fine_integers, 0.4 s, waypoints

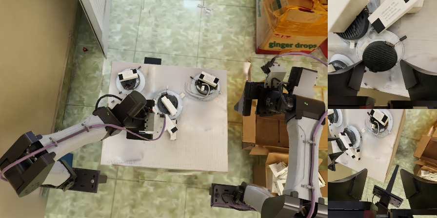R 292 -276 189, 39 42 -82, 24 -90 -35, 84. L 239 71 43, 21 -50 -84, -98 -5 -21, 86. Camera 31 -28 1037, 25 3 -97, 11 -99 0
29205,-27565,18919,-26480,-2216,-6250,8420,23923,7101,4254,19926,-19978,7713,8650

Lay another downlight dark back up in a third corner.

29204,-27553,18919,-26479,-2221,-6248,8396,25339,4941,4949,20282,-19638,8418,8296
